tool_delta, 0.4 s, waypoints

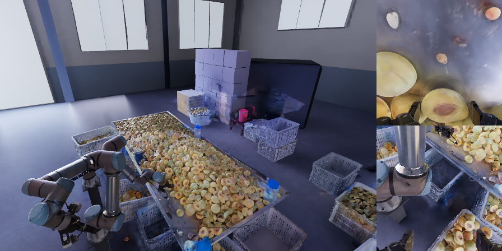R -512 900 662, 29 87 39, 93 -17 -32, 87. L -182 1264 1376, 23 82 52, -91 0 41, 73. Camera 1685, 0 41 91, 100 0 0

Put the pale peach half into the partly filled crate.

R500500500500500500501 L499500503500500500492
